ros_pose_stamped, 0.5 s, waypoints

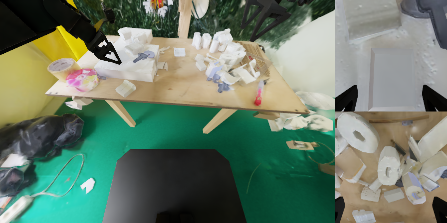R 618 -250 138, 1 11 -99, -99 10 1, 99. L 609 245 55, 25 -36 -90, -82 -57 1, 73. Base. Camera 220 26 277, 50 0 -87, 0 -100 0
right_pose: {position: {x: 0.6182, y: -0.2501, z: 0.1382}, orientation: {x: -0.668, y: 0.742, z: 0.040, w: 0.040}}
right_gripper: {position: 0.0989}
left_pose: {position: {x: 0.6093, y: 0.2448, z: 0.0554}, orientation: {x: 0.864, y: -0.450, z: 0.199, w: 0.107}}
left_gripper: {position: 0.0733}
base: {forward: 0.0000, left: 0.0000, turn_left: 0.000}

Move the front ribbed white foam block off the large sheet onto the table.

right_pose: {position: {x: 0.6174, y: -0.2491, z: 0.1375}, orientation: {x: -0.669, y: 0.741, z: 0.047, w: 0.037}}
left_pose: {position: {x: 0.6096, y: 0.2447, z: 0.0552}, orientation: {x: 0.864, y: -0.450, z: 0.200, w: 0.105}}
left_gripper: {position: 0.0676}
base: {forward: -0.0004, left: 0.0000, turn_left: 0.000}
